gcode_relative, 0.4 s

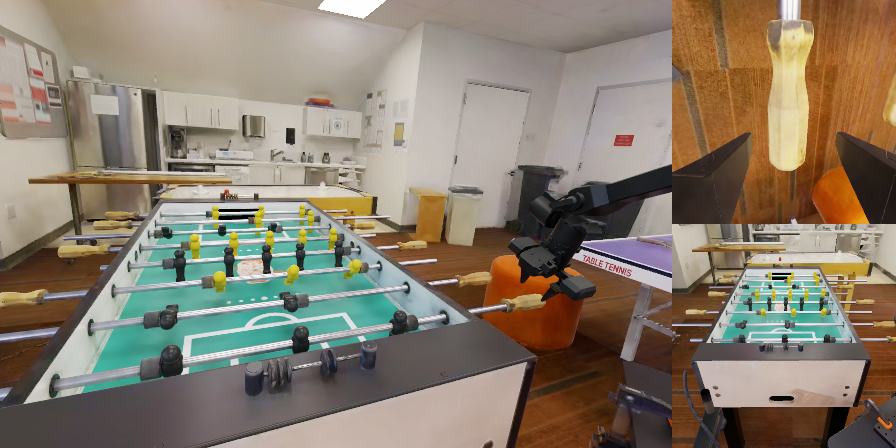R 367 -351 121, 24 -22 -94, 81 -49 32, 58. Camera 338 507 431, 58 -78 -25, -79 -61 6

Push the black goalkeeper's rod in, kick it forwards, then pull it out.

G91 G1 X3.6 Y-11.3 Z-42.5 A0.0 B3.0 C-0.2 S54.2
